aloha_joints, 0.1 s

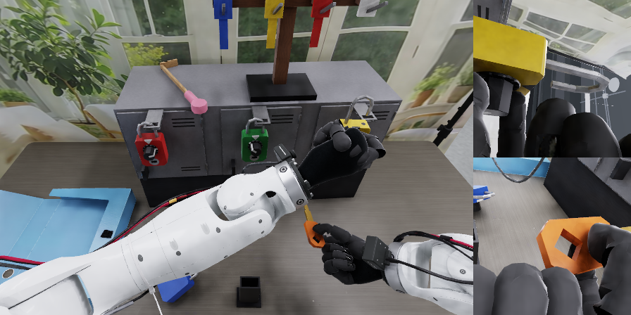R joints -107 -25 78 -118 116 29 -21, 390 -171 196, 69 70 20, 7 -33 94, 5, tips -24 -146 194, -15 -148 187, -16 -120 109, -5 -119 103, 9 -115 89. L joints 49 -82 -25 -82 127 18 17, 477 -233 361, 83 -43 -36, -4 -69 73, 20, tips -29 158 176, -16 173 172, -9 140 101, 4 137 77, 16 137 66. Camera 78 -9 697, 73 0 -69, 0 -100 0
[0.851, -1.432, -0.436, -1.429, 2.217, 0.306, 0.299, 0.22, -0.029, 0.158, 0.176, -0.016, 0.173, 0.172, -0.009, 0.140, 0.101, 0.004, 0.137, 0.077, 0.016, 0.137, 0.066, -1.871, -0.432, 1.356, -2.056, 2.022, 0.501, -0.363, 0.05, -0.024, -0.146, 0.194, -0.015, -0.148, 0.187, -0.016, -0.120, 0.109, -0.005, -0.119, 0.103, 0.009, -0.115, 0.089]

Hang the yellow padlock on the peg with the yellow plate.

[0.854, -1.309, -0.475, -1.609, 2.203, 0.254, 0.249, 0.00, -0.029, 0.159, 0.176, -0.016, 0.174, 0.173, -0.009, 0.140, 0.101, 0.004, 0.137, 0.077, 0.016, 0.137, 0.066, -1.871, -0.432, 1.356, -2.056, 2.022, 0.501, -0.363, 0.00, -0.025, -0.147, 0.193, -0.015, -0.148, 0.187, -0.016, -0.120, 0.109, -0.005, -0.119, 0.103, 0.009, -0.115, 0.089]
